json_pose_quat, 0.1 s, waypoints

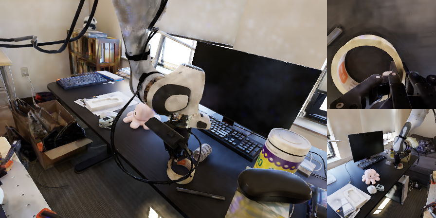R 493 -198 26, -1 1 -100, 18 98 1, 11. Camera 60 -447 474, 72 54 -44, 64 -76 13
{"arm": {"position": [0.493, -0.198, 0.026], "rotation": [0.005, -0.089, -0.996, -0.003], "gripper": 0.011}}

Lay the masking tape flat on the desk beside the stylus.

{"arm": {"position": [0.510, -0.203, 0.022], "rotation": [0.002, -0.087, -0.996, -0.001], "gripper": 0.000}}
